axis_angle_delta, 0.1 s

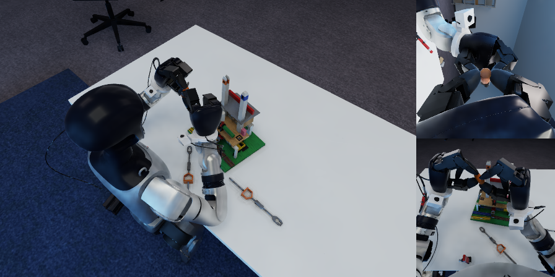R 238 34 286, 28 96 8, -9 -6 99, 12, tips -12 75 127, -12 95 124, -49 43 59. L 253 51 288, -1 -100 -3, -11 -3 99, 12, tips 5 72 124, 7 91 130, 46 40 57. Camera -106 -358 794, 43 39 -81, 67 -74 0

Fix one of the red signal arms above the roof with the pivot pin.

right gripper: 0.0
left position: 0.0 0.0 0.0; rotation: 0.60 0.78 0.16 0.1; gripper: 2.6; index: 0.0 0.0 0.0
